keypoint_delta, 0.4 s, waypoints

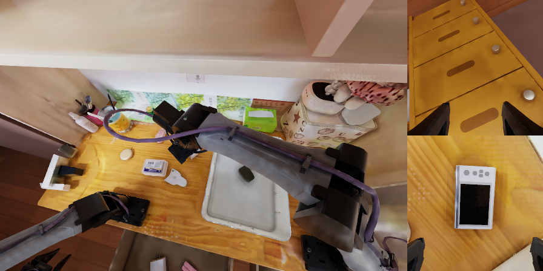R -90 454 214, -17 94 29, 73 -7 68, 89. L -624 641 -159, -8 85 53, -85 -34 41, 45. Camera 744, -8 87 48, 100 9 0

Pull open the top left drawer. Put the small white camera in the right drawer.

R498520517481492496492506498 L467528593466431542475454573
